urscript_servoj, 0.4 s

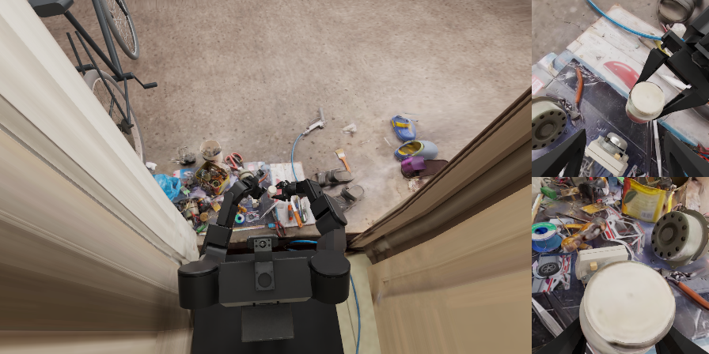R joints -46 16 44 -34 14 61 -33, 522 -73 88, 12 89 -43, 99 -10 8, 49. L joints 27 -1 -19 80 21 -30 -66, 511 -5 189, 43 -55 -72, -76 -65 4, 64. Camera -134 7 1438, 49 -3 -87, -5 -100 0
servoj([-0.7968, 0.2763, 0.7650, -0.5921, 0.2424, 1.0699, -0.5741]) # right
rq_move(130) # right
servoj([0.4790, -0.0132, -0.3263, 1.4020, 0.3714, -0.5153, -1.1519]) # left
rq_move(91) # left

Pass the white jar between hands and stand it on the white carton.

servoj([-0.6682, 0.2696, 0.5113, -0.6740, 0.0476, 0.9298, -0.2235]) # right
rq_move(158) # right
servoj([0.4660, -0.0014, -0.2974, 1.4288, 0.3192, -0.2563, -1.2616]) # left
rq_move(87) # left
